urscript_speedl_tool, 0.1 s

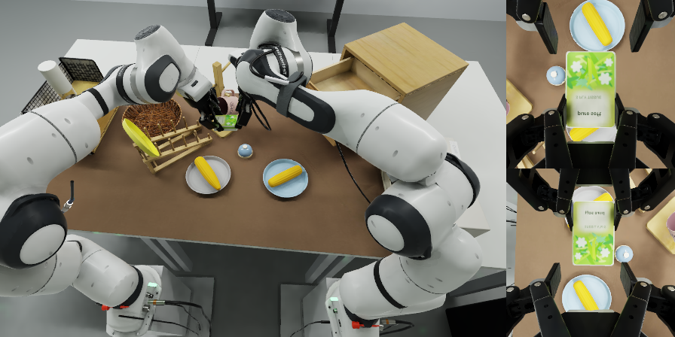R -45 648 610, -32 95 -1, 1 2 100, 72. L -106 673 614, 42 91 0, -1 0 -100, 50. Camera 998, 0 84 54, 100 0 0

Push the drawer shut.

speedl(in_tool([-0.101, 0.039, -0.038, -0.03, -0.29, -0.23]), a=5) # right
rq_move(46) # right
speedl(in_tool([-0.018, -0.014, -0.008, 0.00, 0.00, 0.00]), a=5) # left
rq_move(228) # left
